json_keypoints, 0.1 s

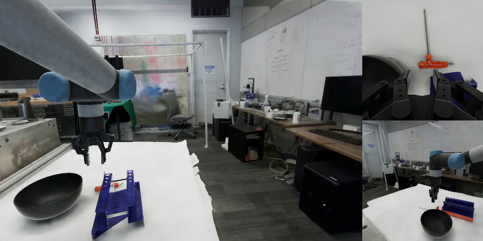R 665 119 116, -2 5 -100, 34 -94 -6, 38. Camera 110 -224 367, 97 7 -21, 6 -100 -4
{"arm": {"points": [667.4, 112.5, 235.7, 654.8, 146.2, 117.6, 674.6, 91.6, 114.2]}}

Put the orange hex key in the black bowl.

{"arm": {"points": [686.1, 114.7, 194.5, 675.1, 145.4, 74.6, 697.0, 85.0, 74.4]}}
